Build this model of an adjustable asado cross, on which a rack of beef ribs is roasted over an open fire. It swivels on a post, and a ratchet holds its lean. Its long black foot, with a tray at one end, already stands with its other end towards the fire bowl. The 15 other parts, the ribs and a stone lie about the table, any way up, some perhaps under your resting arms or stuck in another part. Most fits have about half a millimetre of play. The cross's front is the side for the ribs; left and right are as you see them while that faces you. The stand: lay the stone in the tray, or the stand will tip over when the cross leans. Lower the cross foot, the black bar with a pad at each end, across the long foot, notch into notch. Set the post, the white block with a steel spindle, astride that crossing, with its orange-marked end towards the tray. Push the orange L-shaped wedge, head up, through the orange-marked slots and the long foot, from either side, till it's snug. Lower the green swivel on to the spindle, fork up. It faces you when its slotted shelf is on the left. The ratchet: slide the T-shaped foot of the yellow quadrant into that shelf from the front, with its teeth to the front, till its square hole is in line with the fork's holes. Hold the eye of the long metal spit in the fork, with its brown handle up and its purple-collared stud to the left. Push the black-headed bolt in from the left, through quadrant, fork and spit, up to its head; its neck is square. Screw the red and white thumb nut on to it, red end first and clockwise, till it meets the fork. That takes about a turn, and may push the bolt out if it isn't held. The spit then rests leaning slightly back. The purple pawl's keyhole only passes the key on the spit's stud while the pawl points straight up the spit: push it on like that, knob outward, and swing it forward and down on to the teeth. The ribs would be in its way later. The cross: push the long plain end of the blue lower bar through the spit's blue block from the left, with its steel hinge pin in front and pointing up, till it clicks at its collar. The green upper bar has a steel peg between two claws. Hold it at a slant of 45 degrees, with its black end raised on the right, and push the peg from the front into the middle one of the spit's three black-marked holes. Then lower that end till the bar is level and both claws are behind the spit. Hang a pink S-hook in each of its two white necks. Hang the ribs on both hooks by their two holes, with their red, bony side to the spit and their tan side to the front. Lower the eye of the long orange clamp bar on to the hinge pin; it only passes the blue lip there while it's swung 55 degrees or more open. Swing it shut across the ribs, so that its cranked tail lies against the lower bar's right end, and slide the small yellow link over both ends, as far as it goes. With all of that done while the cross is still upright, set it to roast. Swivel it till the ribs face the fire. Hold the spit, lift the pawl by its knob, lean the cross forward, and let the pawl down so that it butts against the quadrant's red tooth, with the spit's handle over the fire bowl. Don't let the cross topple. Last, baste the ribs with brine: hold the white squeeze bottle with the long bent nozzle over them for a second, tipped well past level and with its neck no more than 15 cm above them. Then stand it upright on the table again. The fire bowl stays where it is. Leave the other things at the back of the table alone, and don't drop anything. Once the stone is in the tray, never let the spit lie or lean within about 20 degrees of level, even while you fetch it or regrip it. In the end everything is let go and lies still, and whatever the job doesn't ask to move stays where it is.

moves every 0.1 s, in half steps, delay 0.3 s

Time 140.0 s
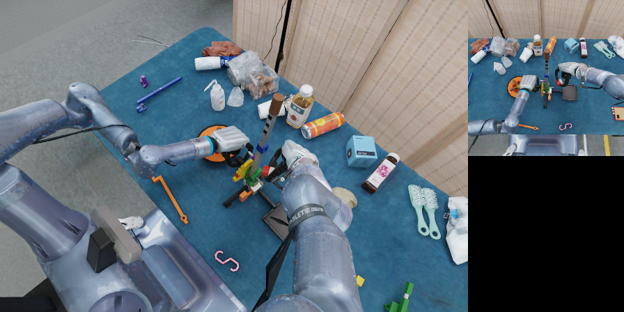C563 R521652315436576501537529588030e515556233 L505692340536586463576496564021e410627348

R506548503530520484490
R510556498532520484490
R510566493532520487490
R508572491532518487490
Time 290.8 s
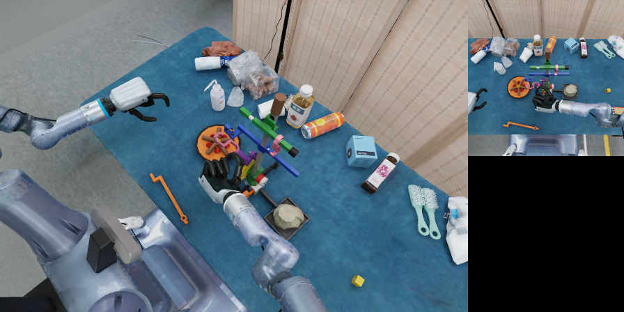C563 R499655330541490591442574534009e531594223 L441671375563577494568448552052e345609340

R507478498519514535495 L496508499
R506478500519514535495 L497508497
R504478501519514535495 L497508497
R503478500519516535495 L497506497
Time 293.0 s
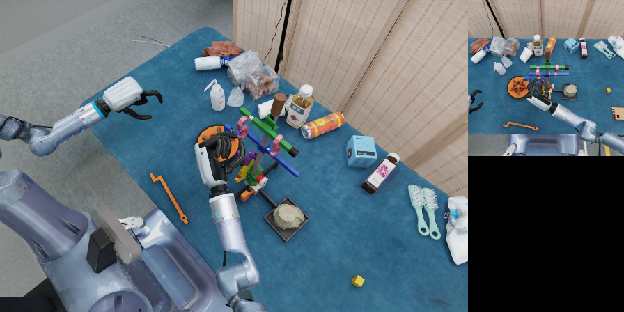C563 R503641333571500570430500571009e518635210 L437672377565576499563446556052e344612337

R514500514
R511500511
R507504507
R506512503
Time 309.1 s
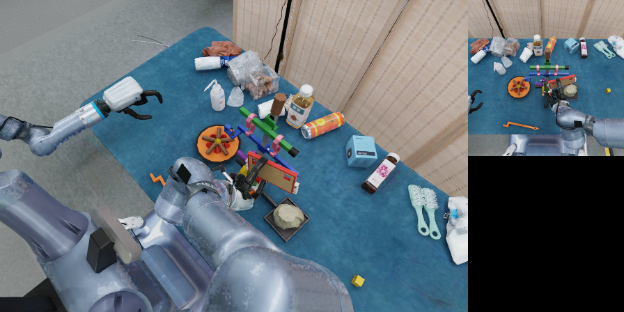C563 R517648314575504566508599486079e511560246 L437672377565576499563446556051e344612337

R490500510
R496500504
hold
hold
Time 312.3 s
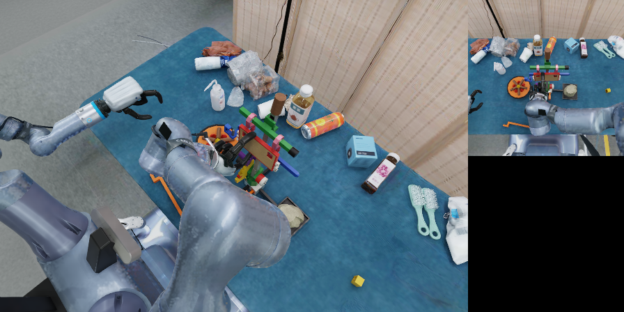C563 R510650334586504551498600496080e503569262 L437672377565576499563446556051e344612337

R509498503493504510490
R501502496
R501502496
hold
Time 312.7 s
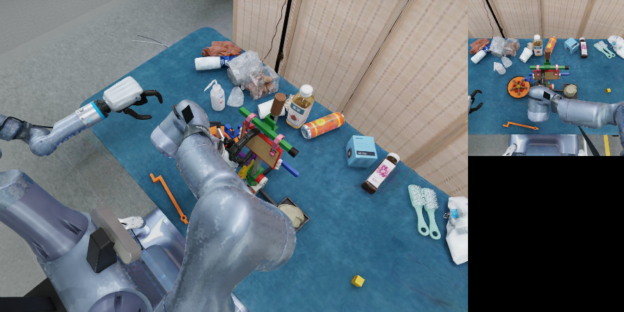C563 R512650335586512550491599491080e505570261 L437672377565576499563446556051e344612337

hold
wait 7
R499506501
R497512500
R497514500
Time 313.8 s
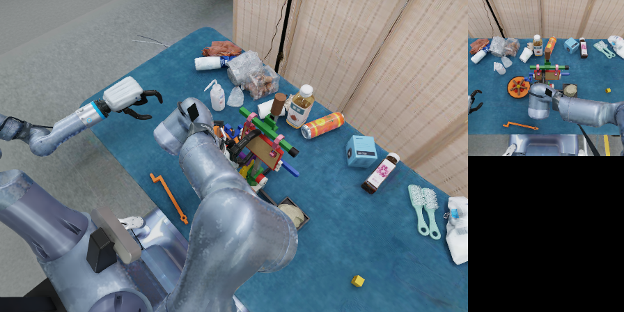C563 R512650335586514549490599490080e505570261 L437672377565576499563446556051e344612337

R499514501
R499516501499500499490
R499514501
R497506503
hold
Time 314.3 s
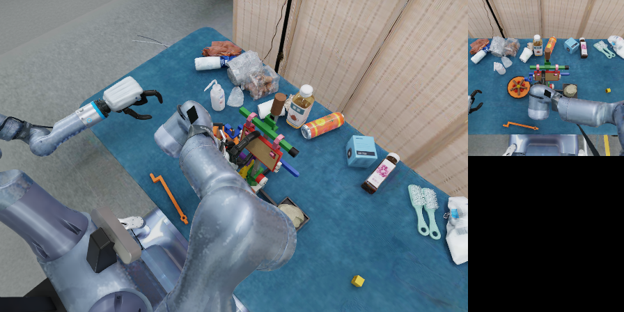C563 R512652334586514549490599490080e505571262 L437672377565576499563446556051e344612337

hold
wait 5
R500500500500500500514
R500500500500500500514
R500500500500500500512
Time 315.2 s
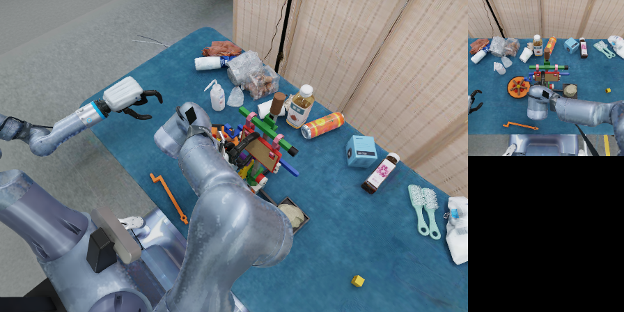C563 R512654335586514549490599489080e505572262 L437672377565576499563446556051e344612337

hold
hold
hold
R496496499500500500512
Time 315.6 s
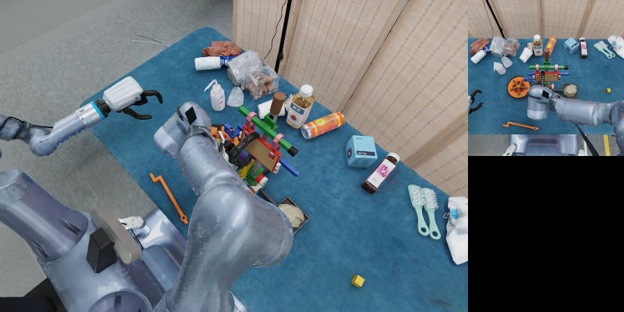C563 R512654335586514549490599489080e504572262 L437672377565576499563446556051e344612337

R493492496500500500512
R471492478499498504508
R451494461497496509500
R454504455492494520500
R470510454488492530500
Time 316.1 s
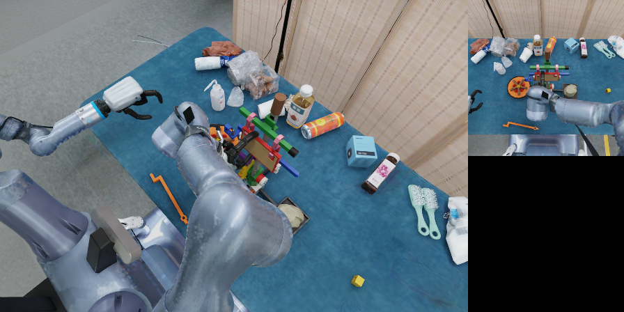C563 R510653334586514549490599489088e505572262 L437672377565576499563446556051e344612337

R480520449488494536489
R474526449486496537489
R467532451486496537485
R463538452486496537489
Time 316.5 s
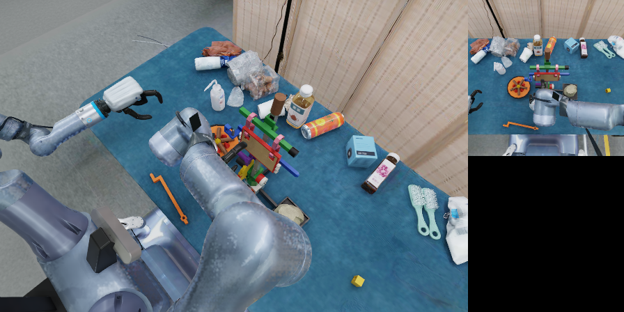C563 R502654325580530553475595482088e509570257 L437672377565576499563446556051e344612337

R461544454486496534488
R458548457486496531492
R471532469490498521500e521544490
R484518482493500513480e511530494
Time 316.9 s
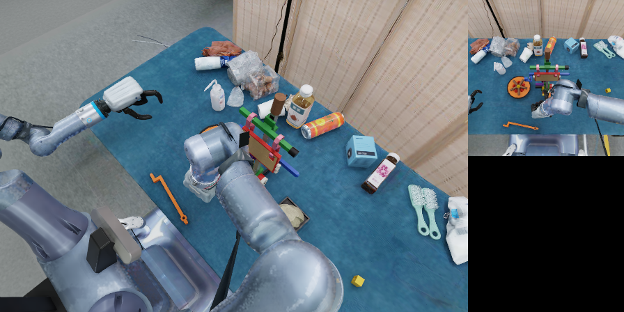C563 R495661316566554552454584472071e518575250 L437672377565576499563446556051e344612337

R491510492496500507480
R489514489496500507477
R484516485496498510486
R471530478493496518494
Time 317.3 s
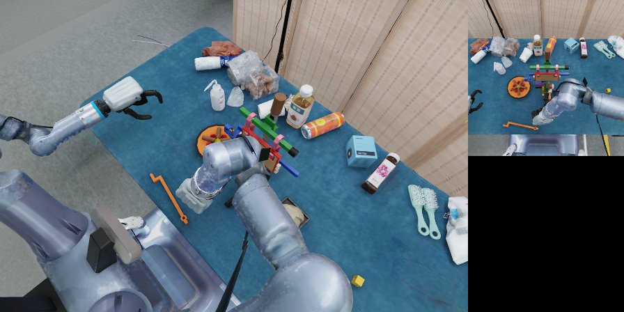C563 R489667311558565550444576467048e522582247 L437672377565576499563446556051e344612337

R460544469489496526500
R464540471489496523500
R463542472489496523500
R460548472489496526500
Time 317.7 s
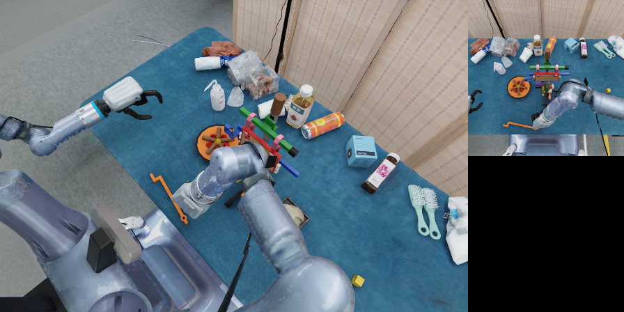C563 R485671308550572549438569463028e523587247 L437672377565576499563446556051e344612337

R461546471489498523500
R461546474489498523500
R457552475490496524500
R459554474489496523500
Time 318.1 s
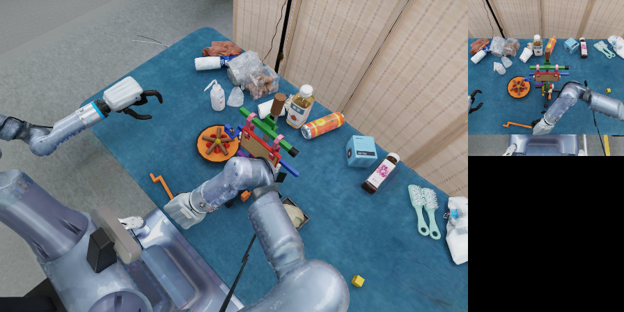C563 R478680303536582545429555456028e524597246 L437672377565576499563446556051e344612337

R457554475489496523500
R459552479489496523500e476570505
R463546481490496521500e475564503
R469536483493498516500
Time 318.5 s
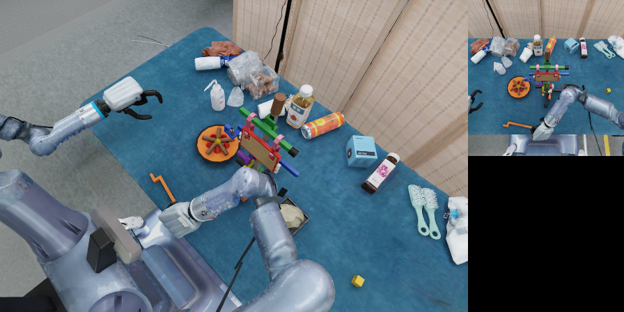C563 R470690299521589541423541451028e522609246 L437672377565576499563446556051e344612337

R481518490494500509500
R490516496497498506500
R493520502
R492522500499500504500
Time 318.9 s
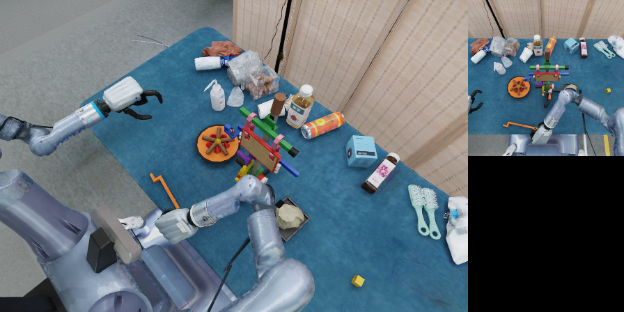C563 R464699296510593536420529448028e518619248 L437672377565576499563446556051e344612337

R493518499
R496514499
R494514500497498503500
R496514501
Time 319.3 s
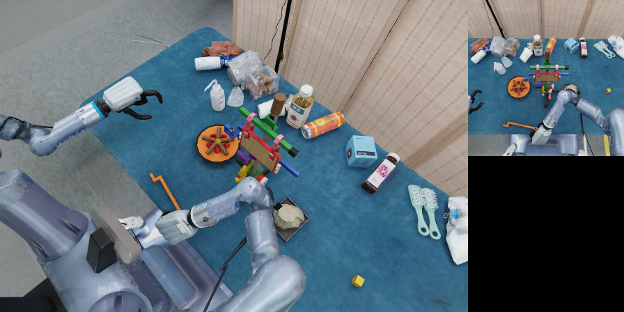C563 R462702297507593535419526447028e515622249 L437672377565576499563446556051e344612337

R494512500
R494506500500500503500
R496502499
hold
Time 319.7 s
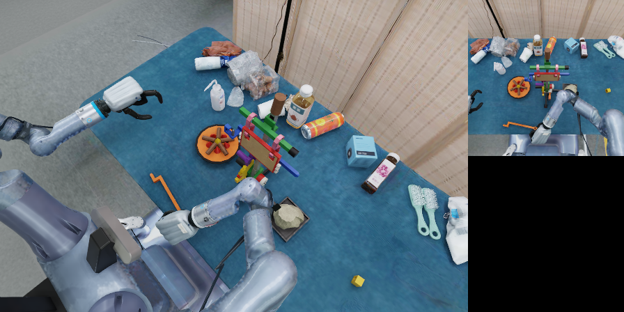C563 R462706297506594534419525446028e513624251 L437672377565576499563446556051e344612337

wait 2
R500508503
R502516507
R500514506
R499510504
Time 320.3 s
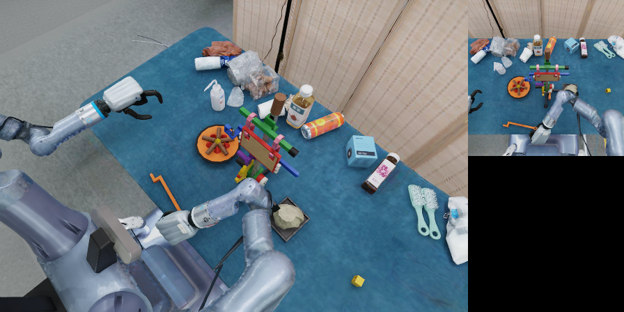C563 R461707297505594534419524447028e512625251 L437672377565576499563446556051e344612337

R500512506
R502514507
R499508504
R496508504500498500484
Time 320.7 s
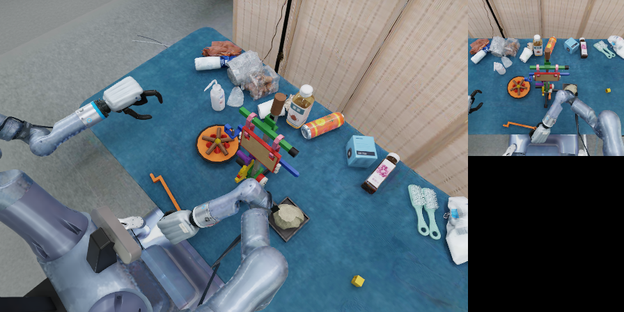C563 R462709298505594534419524447028e509626253 L437672377565576499563446556051e344612337

R494510506501498501484
R496508504500500500495
R497502500500500500492
R500500500500500500491
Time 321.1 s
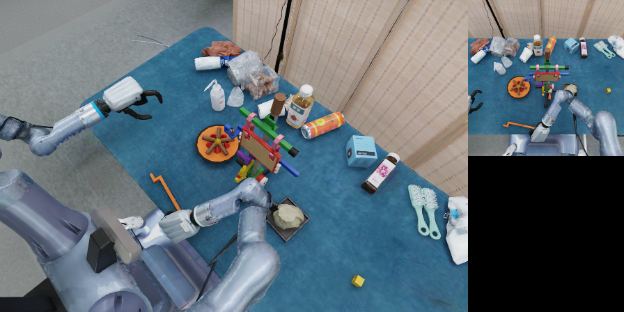C563 R462712299505594535419524446014e507627255 L437672377565576499563446556051e344612337

R501500501500500500495
R501500501500500500495
R500500500500500500495
hold
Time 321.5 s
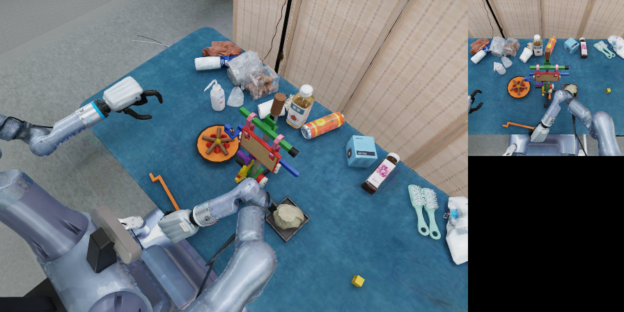C563 R461712299505594535419524446010e506628255 L437672377565576499563446556051e344612337

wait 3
R503470500 L523492508493504516500
R506442500 L547484515488508530500
R528434502508492494495 L555476515485510530500
R548442502514486489495 L547482509485508527500
R551454499511486489495 L538486509488506524500
